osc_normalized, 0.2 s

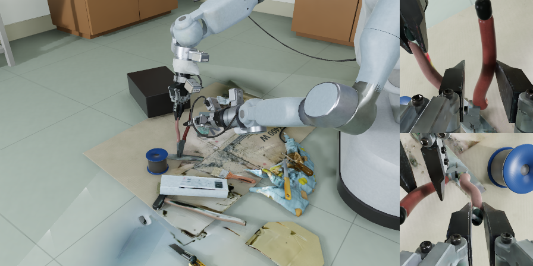R 596 81 154, 6 31 -95, 47 83 30, 11. L 566 55 116, 85 -27 -45, -47 -78 -42, 25. Camera 197 1084 791, 25 -80 -55, -95 -30 0

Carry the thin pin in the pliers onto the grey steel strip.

[-0.011, 0.009, -0.001, 0.003, 0.007, 0.006, 1.00, -0.018, -0.027, -0.024, 0.098, -0.024, -0.059, 0.53]
